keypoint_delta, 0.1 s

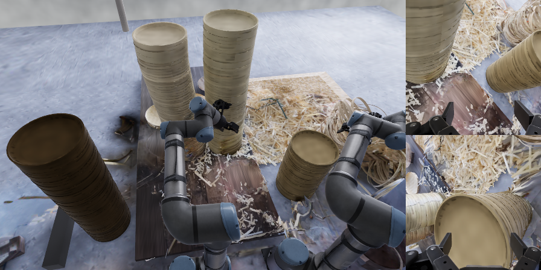R 734 902 802, -41 84 36, 69 54 -48, 87. L 148 890 841, 56 79 24, 77 -39 -51, 88. Camera 1320, 0 74 67, 100 0 0

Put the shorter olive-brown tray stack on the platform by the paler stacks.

L618529521507484457532502476
